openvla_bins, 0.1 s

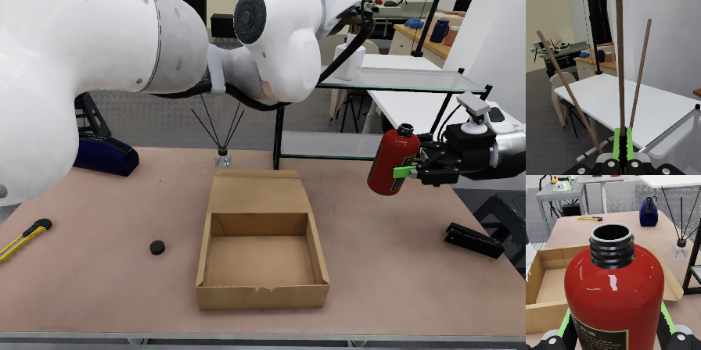R 265 -28 588, -98 10 19, 9 -62 78, 70. L 210 -358 622, 67 -40 62, 73 50 -47, 3. Camera 554, 4 -78 -62

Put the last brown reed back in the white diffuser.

128 128 128 128 128 128 86 128 128 128 128 128 128 1
